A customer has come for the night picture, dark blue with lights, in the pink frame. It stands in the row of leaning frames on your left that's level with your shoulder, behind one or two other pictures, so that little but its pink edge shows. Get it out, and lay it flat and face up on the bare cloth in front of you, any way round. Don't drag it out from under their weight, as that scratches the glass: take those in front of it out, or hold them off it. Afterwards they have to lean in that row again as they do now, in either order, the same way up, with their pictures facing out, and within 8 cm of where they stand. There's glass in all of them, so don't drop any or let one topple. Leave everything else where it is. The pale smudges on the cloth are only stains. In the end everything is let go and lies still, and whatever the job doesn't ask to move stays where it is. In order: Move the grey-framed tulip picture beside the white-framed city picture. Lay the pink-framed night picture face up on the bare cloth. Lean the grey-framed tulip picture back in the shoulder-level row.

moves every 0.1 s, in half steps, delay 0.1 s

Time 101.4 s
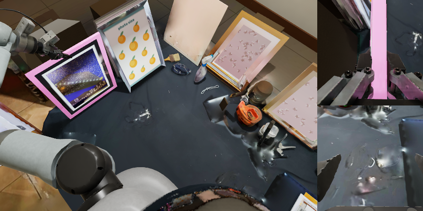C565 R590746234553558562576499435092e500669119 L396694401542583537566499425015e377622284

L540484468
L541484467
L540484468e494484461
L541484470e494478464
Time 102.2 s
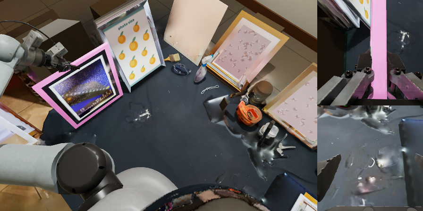C565 R590746234553558562576499435092e500669119 L408694385543583537566499425015e375619268

L519484493e499468492
L508488499
L502488504
L502486507
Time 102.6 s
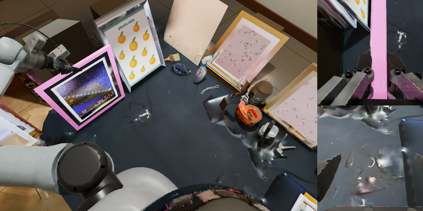C565 R590746234553558562576499435092e500669119 L411693383543583536566499425015e375616266

L502486507
L502486507
L502488507
L502494504
hold
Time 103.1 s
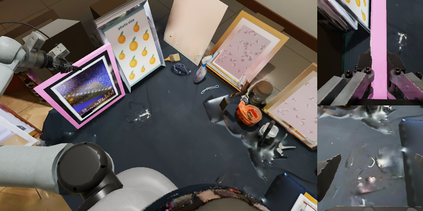C565 R590746234553558562576499435092e500669119 L411692384543582537566500425015e375615266

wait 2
L505498497
L509498492500498500490
L523500483500494500490
L533500473500492500490e501484472
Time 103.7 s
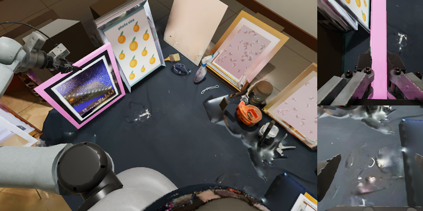C565 R590746234553558562576499435092e500669119 L412692382542582539568500427015e375615263

L550500466500490500490e502478467
L556504461497490500490
L561504462497492500490
L564502471500494500490e503484481
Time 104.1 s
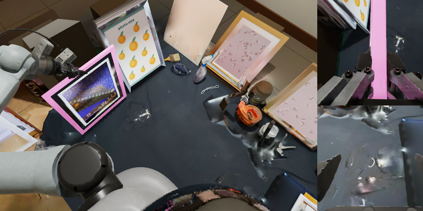C565 R590746234553558562576499435092e500669119 L420692377539582542574500432015e375613258

L568500476500496500490e502474491
L565504473499496502490
L562502479500494500490
L564500486501494498490e501486508
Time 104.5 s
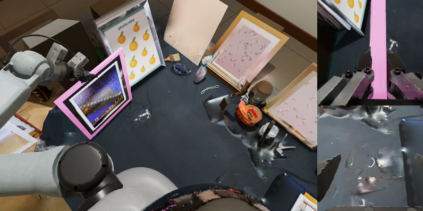C565 R590746234553558562576499435092e500669119 L432692373536582544577500437015e375611256

L568502487498496499490e502468523
L567504486499498502490
L564502489500498503490
L563500493502498501490e501482535
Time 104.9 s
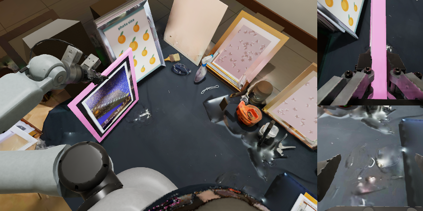C565 R590746234553558562576499435092e500669119 L444692371534582546581500441015e375609259

L568500494500498500490e502478544
L568502494500498500490
L565500497502498501490
L564498499502498501490e506496552
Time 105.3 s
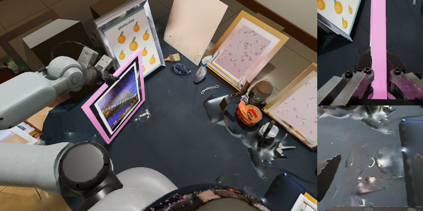C565 R590746234553558562576499435092e500669119 L456692370532582547583500444015e375607268

L565498497500498500490e507492556
L566500496500498500490
L565500497503498500490
L564498499503498500490
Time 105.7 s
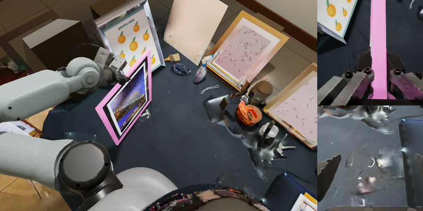C565 R590746234553558562576499435092e500669119 L469692370530583547585499447015e377608280

L565496500503498500490
L567496499503498500490
L567496499
L565494497503498500490e524532568
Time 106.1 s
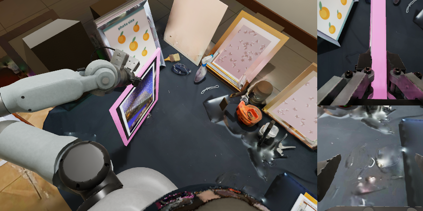C565 R590746234553558562576499435092e500669119 L481692369529582549586500449015e380611293

L564494496e530534570
L566496496501498498490
L565498495
L563498493502498501490
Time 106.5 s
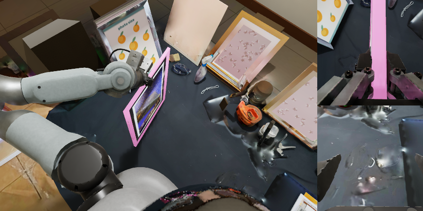C565 R590746234553558562576499435092e500669119 L494692368528582549588499452015e387615307

L560498494
L563494493503498500490
L563492493
L563492491504498498490
